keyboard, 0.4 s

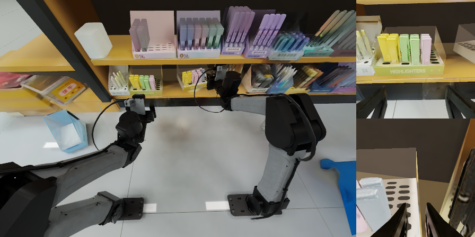R 185 409 566, -28 10 95, 96 0 28, 24. L -156 397 348, -3 8 100, 100 1 3, 70. Camera 468, 0 84 55, 100 0 0

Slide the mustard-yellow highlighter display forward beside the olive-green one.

R> f1
